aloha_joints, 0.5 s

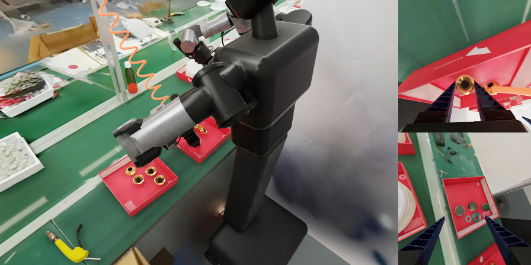R joints -88 -36 98 -56 -98 99 50, 337 -280 136, -45 -49 -75, -89 27 36, 99. L joints -38 56 -70 -117 57 51 -47, 207 67 25, -3 -38 -92, 93 -35 11, 45. Camera -317 657 942, 44 -51 -73, -74 -67 2
[-0.667, 0.969, -1.214, -2.046, 0.987, 0.896, -0.816, 0.44, -1.538, -0.626, 1.717, -0.977, -1.715, 1.735, 0.866, 0.96]

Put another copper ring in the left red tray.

[-0.693, 1.012, -1.183, -2.136, 1.011, 0.945, -0.863, 0.33, -1.538, -0.626, 1.717, -0.977, -1.715, 1.735, 0.866, 0.97]
